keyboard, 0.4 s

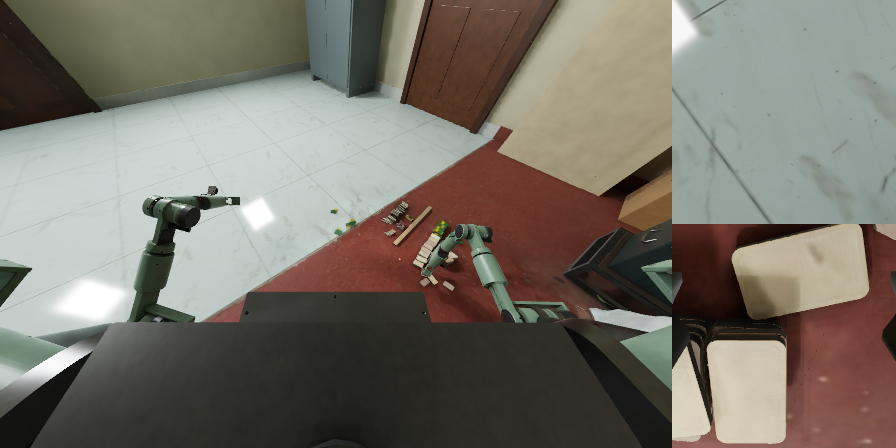R 471 902 409, 0 100 1, -56 1 -83, 59. L -455 574 570, -1 67 74, 100 3 -2, 75. Base. Camera 941, 0 79 61, 100 -1 0

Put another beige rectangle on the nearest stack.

R> a1 f7 s1 e6
